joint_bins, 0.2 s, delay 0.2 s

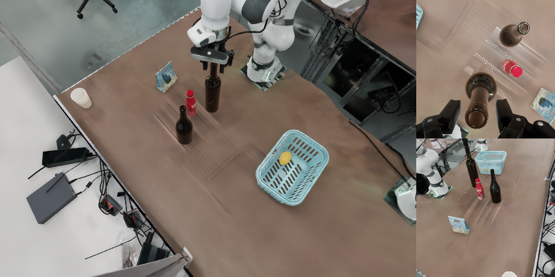R joints -3 -25 7 -117 2 93 -30, 417 44 445, 0 1 -100, 57 -82 0, 48. Camera 867 509 1268, -26 -29 -92, -74 67 0

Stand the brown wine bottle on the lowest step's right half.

128 128 128 128 128 128 128 32
